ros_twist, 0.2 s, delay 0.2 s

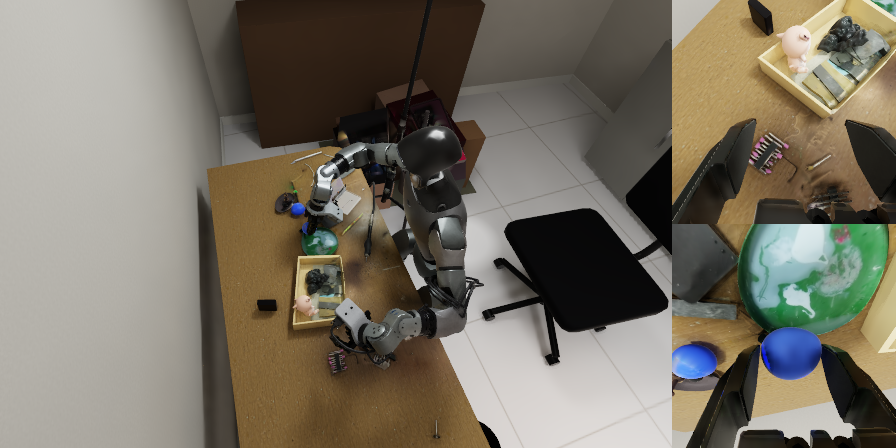R 318 -134 62, 24 2 -97, 23 97 8, 47. L 284 249 132, 41 -55 -72, -80 -60 1, 72. Camera 378 626 1079, -11 -59 -80, -98 17 1

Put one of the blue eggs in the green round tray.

right_twist: {linear: {x: 0.001, y: 0.009, z: -0.048}, angular: {x: -0.04, y: 0.02, z: -0.02}}
right_gripper: {position: 0.002}
left_twist: {linear: {x: 0.000, y: 0.000, z: 0.000}, angular: {x: 0.00, y: 0.00, z: 0.00}}
left_gripper: {position: 0.072}
